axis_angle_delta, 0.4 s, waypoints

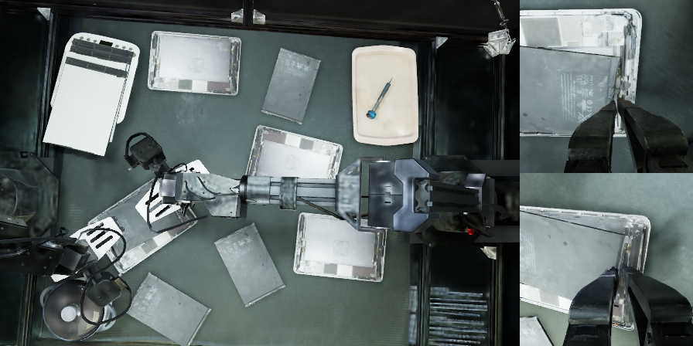R 11 140 26, -3 32 -95, 61 -74 -27, 2. L -83 275 23, -2 -4 -100, -59 81 -2, 0. Camera 6 -12 840, 7 -6 -100, 0 -100 6

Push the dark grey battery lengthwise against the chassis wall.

right position: 0.0 0.1 0.2; rotation: 0.99 0.16 0.03 0.2; gripper: 0.1
left position: 0.2 0.4 -0.4; rotation: 0.58 -0.48 -0.66 1.6
